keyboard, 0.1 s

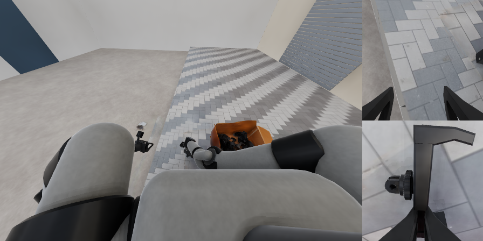R 96 805 372, 5 100 -4, 57 0 82, 6. L -241 691 414, 53 59 61, 84 -29 -45, 56. Base. Camera 855, 0 72 69, 100 0 0

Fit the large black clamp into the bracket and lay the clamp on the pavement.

R> f3 x6 L> a1 f4 s1 k1 q1
